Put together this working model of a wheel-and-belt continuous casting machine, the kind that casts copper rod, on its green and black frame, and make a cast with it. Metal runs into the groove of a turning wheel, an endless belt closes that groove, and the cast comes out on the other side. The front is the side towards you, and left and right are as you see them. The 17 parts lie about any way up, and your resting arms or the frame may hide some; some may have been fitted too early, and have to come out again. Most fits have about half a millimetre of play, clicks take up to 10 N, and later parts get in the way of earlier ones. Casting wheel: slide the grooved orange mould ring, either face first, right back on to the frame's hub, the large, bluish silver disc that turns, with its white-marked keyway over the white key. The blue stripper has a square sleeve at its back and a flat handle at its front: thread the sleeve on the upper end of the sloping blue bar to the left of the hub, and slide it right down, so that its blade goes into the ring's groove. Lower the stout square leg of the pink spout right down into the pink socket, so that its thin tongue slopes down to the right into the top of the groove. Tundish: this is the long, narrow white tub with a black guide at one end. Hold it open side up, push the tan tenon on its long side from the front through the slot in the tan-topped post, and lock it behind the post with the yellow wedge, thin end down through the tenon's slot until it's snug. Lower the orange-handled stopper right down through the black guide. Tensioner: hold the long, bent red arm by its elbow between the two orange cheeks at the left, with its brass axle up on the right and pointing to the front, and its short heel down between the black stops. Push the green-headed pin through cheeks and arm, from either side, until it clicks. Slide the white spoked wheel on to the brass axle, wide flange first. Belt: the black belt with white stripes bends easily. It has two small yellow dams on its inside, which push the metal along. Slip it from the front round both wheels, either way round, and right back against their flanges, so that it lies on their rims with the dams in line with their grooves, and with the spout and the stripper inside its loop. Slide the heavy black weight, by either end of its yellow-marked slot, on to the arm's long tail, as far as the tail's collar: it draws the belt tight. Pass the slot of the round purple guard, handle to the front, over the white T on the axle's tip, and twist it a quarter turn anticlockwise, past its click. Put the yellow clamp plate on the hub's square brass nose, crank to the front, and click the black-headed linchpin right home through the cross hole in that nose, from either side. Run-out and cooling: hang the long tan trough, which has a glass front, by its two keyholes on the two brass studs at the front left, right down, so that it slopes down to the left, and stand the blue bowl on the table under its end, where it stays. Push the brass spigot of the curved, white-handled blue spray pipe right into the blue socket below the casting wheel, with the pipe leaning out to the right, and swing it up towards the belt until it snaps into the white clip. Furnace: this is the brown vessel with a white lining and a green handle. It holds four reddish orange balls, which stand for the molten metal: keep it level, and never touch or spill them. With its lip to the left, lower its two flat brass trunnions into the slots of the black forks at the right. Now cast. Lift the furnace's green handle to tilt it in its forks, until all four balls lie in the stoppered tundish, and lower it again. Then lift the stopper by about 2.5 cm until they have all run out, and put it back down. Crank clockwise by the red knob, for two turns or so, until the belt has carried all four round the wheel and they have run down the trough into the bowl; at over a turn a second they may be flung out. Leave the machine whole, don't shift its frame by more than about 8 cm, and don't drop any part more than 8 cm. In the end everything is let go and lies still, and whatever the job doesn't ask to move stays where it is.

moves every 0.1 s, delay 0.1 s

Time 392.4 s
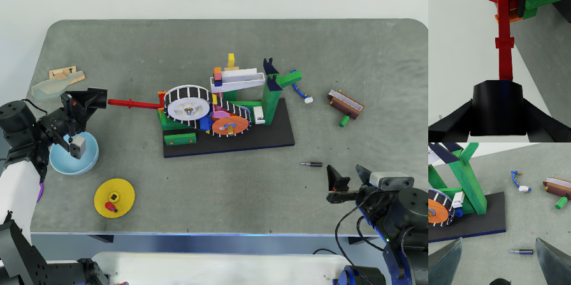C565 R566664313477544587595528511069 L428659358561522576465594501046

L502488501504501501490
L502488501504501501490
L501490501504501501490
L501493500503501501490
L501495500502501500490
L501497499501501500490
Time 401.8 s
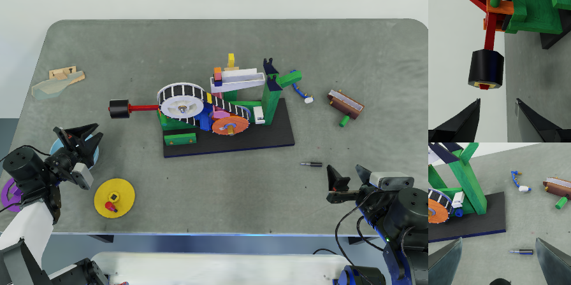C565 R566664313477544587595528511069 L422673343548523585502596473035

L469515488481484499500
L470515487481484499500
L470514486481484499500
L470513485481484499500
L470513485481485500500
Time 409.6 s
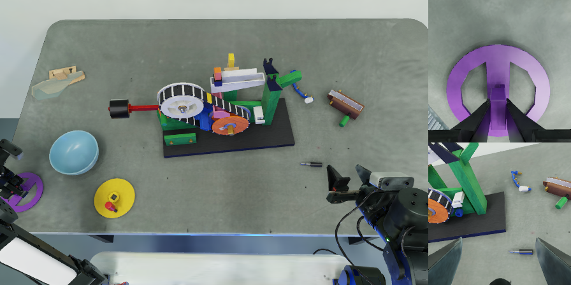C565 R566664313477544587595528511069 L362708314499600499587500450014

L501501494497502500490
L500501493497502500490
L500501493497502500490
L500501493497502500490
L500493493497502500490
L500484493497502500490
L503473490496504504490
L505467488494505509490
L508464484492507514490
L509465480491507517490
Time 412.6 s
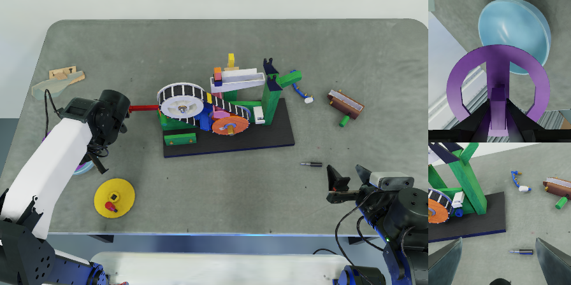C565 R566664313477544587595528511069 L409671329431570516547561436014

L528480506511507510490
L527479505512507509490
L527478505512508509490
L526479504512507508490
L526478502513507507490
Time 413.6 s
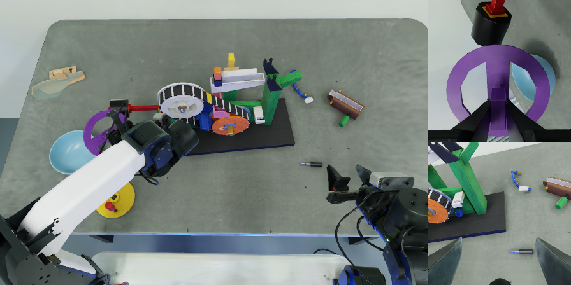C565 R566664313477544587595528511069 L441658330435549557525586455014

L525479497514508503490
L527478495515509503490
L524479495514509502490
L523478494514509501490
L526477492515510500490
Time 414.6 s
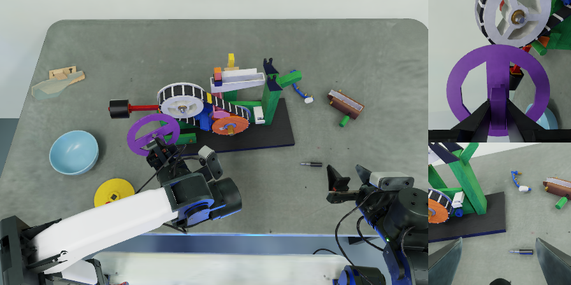C565 R566664313477544587595528511069 L468646321461529588525595480014

L528503499509509498490
L525504500507508498490
L519510507505506500490
L515517515503504502490
L516522519502504502490
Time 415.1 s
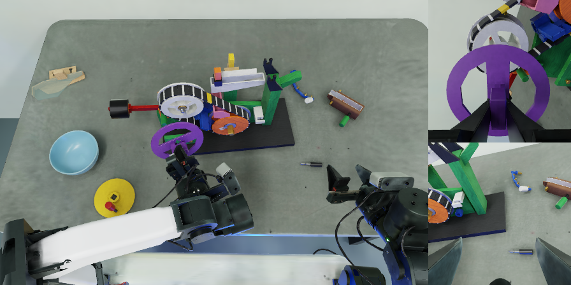C565 R566664313477544587595528511069 L479654321473526593527594481014

L511513514502503502490
L510511518504505502490
L509513524506507503490
L511513527507508503490
L508502517506505502490
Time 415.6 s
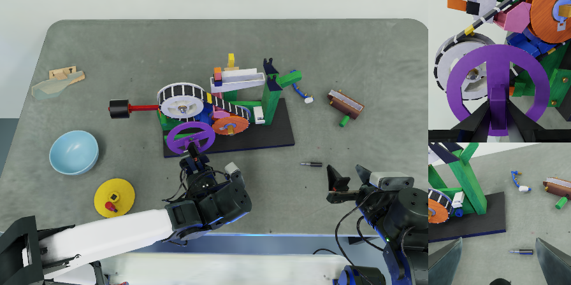C565 R566664313477544587595528511069 L484665330482523596524595481014

L497491514510504504490
L487489514513504507490
L487487512511502505490
L489483507510500503490
L488488504507499504490
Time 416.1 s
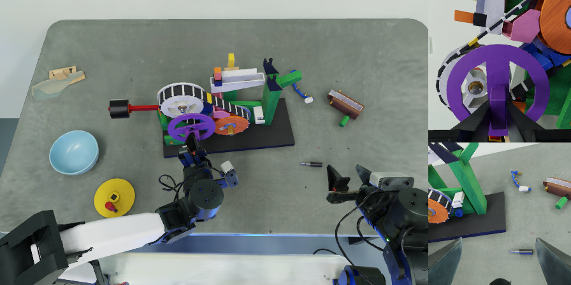C565 R566664313477544587595528511069 L483663335489509599519598493014

L486490504506498504490
L487491503505498504490
L489493502504499504490
L491494504503499503490
L492495506503498502490
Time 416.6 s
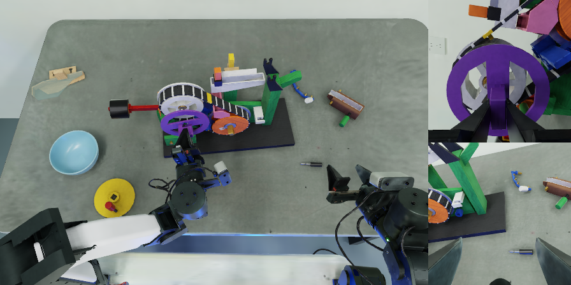C565 R566664313477544587595528511069 L479660336489502599516599500014

L492496507502498502490
L493497505
L495498502
L496498501
L496498500
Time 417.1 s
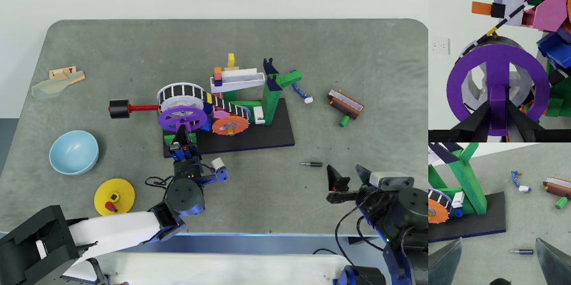C565 R566664313477544587595528511069 L478660338489500599515599501014

L496498500
L495498500
L495498500
L496498500
L497497503501498500490
L497496504501499498490
L498494506502499497490
L498493506502499497490
L498494507502499497490
L497495507
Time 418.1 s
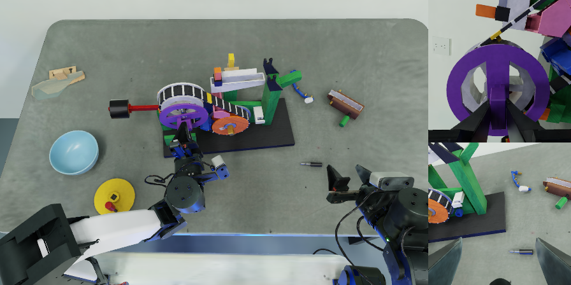C565 R566664313477544587595528511069 L479659340490499599519598503014

L497496505
L497497503
L496498502
L496498502
L496498501
L496498501
L496498501
L496498501
L496498501
L497498501
L498498501
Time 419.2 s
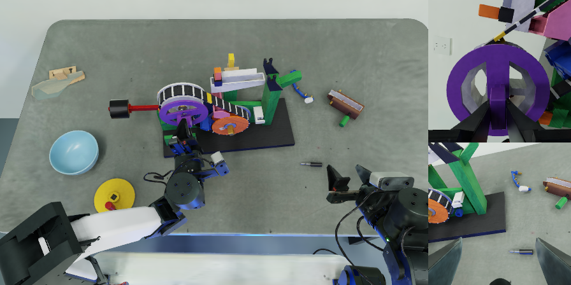C565 R566664313477544587595528511069 L479658341490499599520598503014

L498499500
L498500500
L498500500
L497500500
L497501500
L497501500
L498501500
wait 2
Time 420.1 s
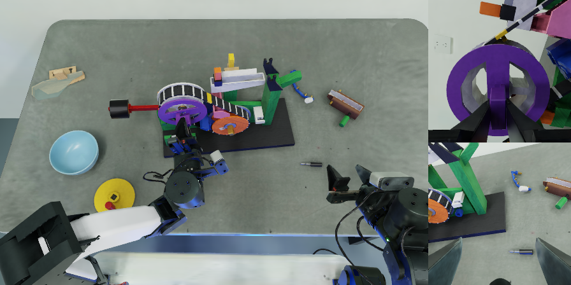C565 R566664313477544587595528511069 L478658341489498599520598504014

hold
hold
L499502500
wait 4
L499500503
L499500505
L500499507
L500498508
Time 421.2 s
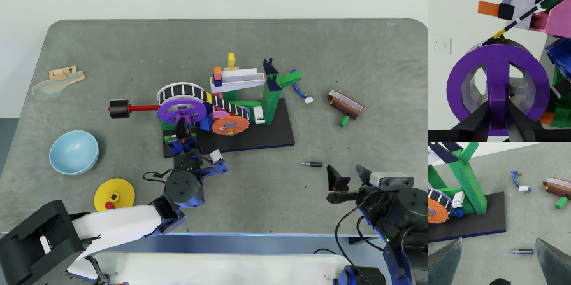C565 R566664313477544587595528511069 L478658342489498599519598504014

L500498508
L500498505
L500499502
hold
hold
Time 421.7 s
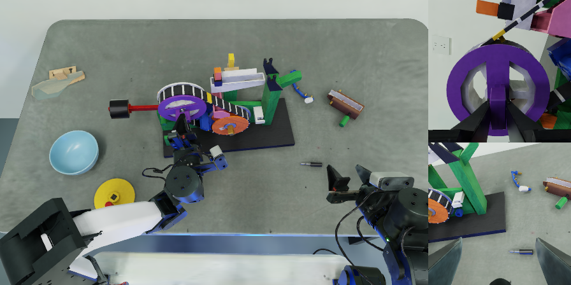C565 R566664313477544587595528511069 L478658344489499599519598503014

hold
hold
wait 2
L501499501500500495490
L501499501501500490490
L500499500501500485490
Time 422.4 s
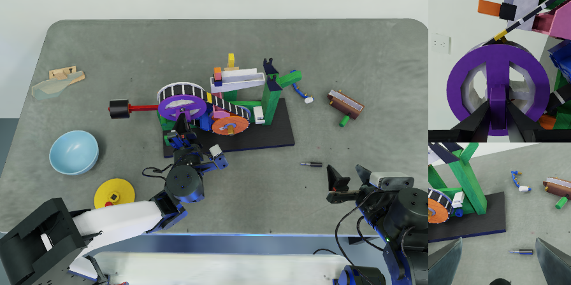C565 R566664313477544587595528511069 L478658344488499599525597504014

L500499500502501482490
L500499500502501480490
L500499500502501480490
L500499500502501480490
L500499500503500479490
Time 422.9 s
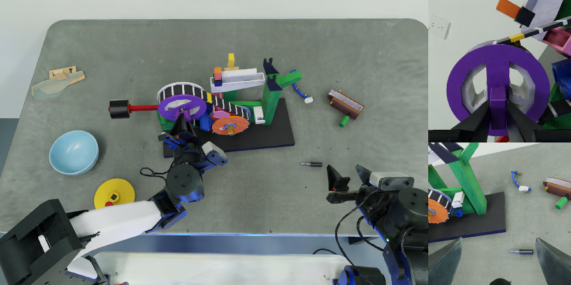C565 R566664313477544587595528511069 L478658344489500599551586506014

L500499500503500479490
L499499500503500479490
L500498500503501479490
L499498500503501479490
L499499500502500479490
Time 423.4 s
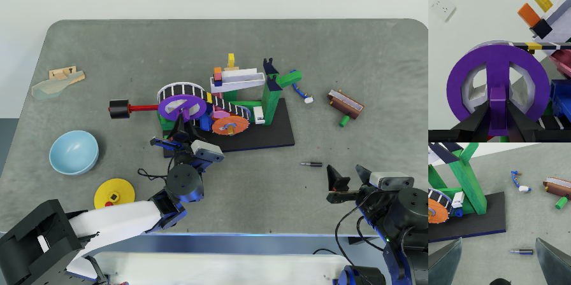C565 R566664313477544587595528511069 L478658344489500599575565508014

L499498500502500479490
L499499500503500479490
L499499500503501480490
L499498500503500479490
L499498500503500479490
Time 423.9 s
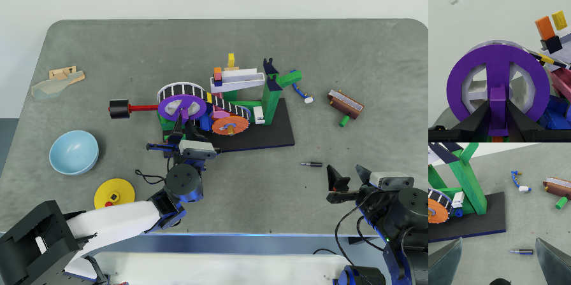C565 R566664313477544587595528511069 L478658344489501599592539509014

L499498500503500479490
L499498500503500479490
L498498500503500479490
L498498500502500479490
L498498500502500479490
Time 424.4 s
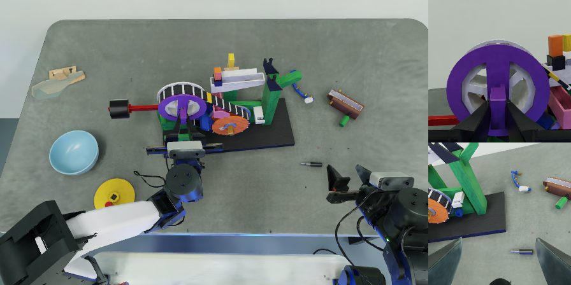C565 R566664313477544587595528511069 L478658344490502599599508510014

L498499500503500479490
L498499500503500480490
L498498500503500480490
L498498500503500482490
L498499500502500485490
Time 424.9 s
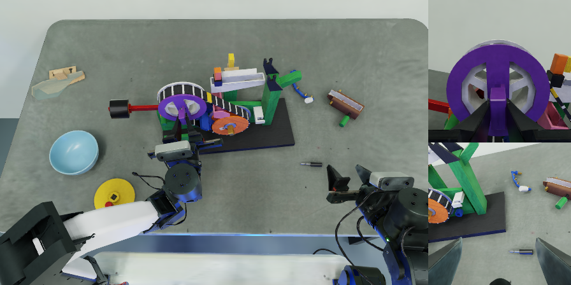C565 R566664313477544587595528511069 L478658344490502600597477510014

L498498500501500491490
L498499500501500496490
L498499500
L498498500
L498498500
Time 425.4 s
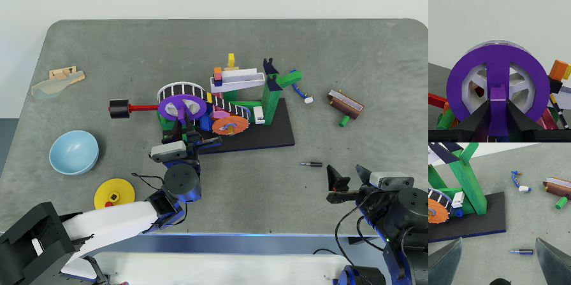C565 R566664313477544587595528511069 L478658344491502600595471509014

L498498500
L498498500
L498499500
L498499500
L498499500
L498498500
L498498500
L498499500
L498499500
L498499500
L498499500
L498498500
L498498500
L498499500
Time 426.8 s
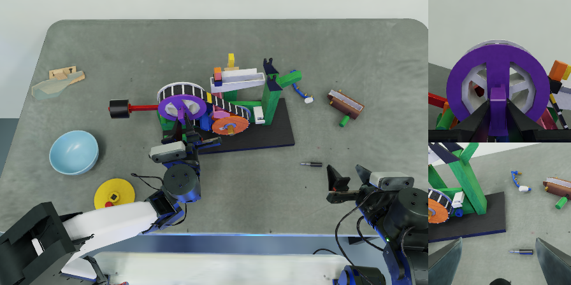C565 R566664313477544587595528511069 L478658344492502600595470509014

L498499500
L498499500
L498499500
L498499500
L498499500
L498499500
L498499500500499500515
L498499500500499500515
L499499500500499501512
L505505499498502505500
L507506491497502506500
L509507483497502506500
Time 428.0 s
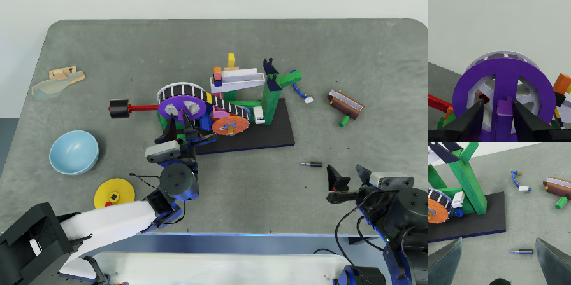C565 R566664313477544587595528511069 L476656344488499599592463511027

L512506474494504507500
L515504471490506508500
L510502473484509508500
L504503478479510509500
L491506477477508509500
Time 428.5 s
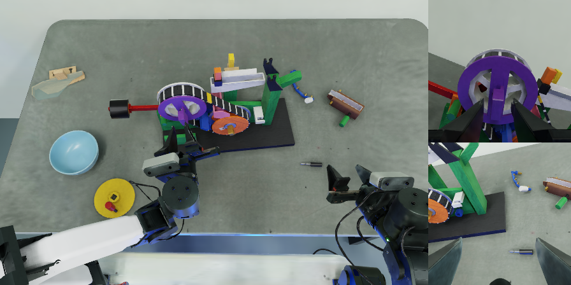C565 R566664313477544587595528511069 L477651333492511599592463511027

L482512473476507510500
L483515477480505510500
L483525489481503511500
L480534499480502513500
L483529501483502511500
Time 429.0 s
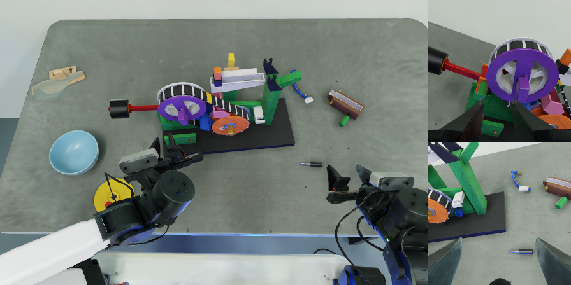C565 R566664313477544587595528511069 L467656328491537593594473519027

L485529502484502510500
L484533504482502509500
L484532504483502509500
L483532501482502508500
L481534500481501508500
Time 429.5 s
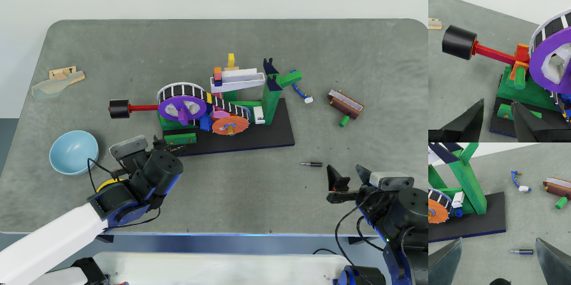C565 R566664313477544587595528511069 L457667332484553583594484529027

L483531499482501507500
L482531496481501505500
L479532494480500504500
L482528492482501504500
L483528490481501502500
